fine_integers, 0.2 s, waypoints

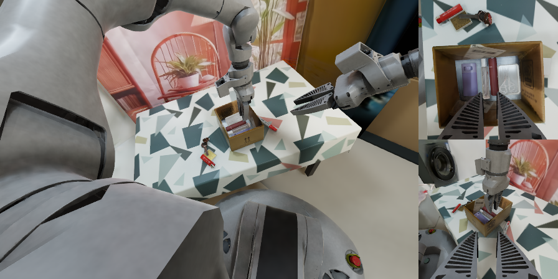R 494 -4 212, 11 76 -65, 99 -14 0, 40. L 546 194 90, -1 1 -100, 83 55 -1, 28. Base. Head 25 54. Camera 29 48 643, 51 36 -78, 32 -92 -22
49433,-411,21165,-18408,-15982,-8552,4024,54588,19436,9039,-14733,-27540,-40,2815,0,0,0,4359,9420

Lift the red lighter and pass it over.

49429,-381,21264,-18355,-15893,-8527,4248,49564,21513,11784,-16936,-25645,-1343,2835,-27,10,2,4359,9353
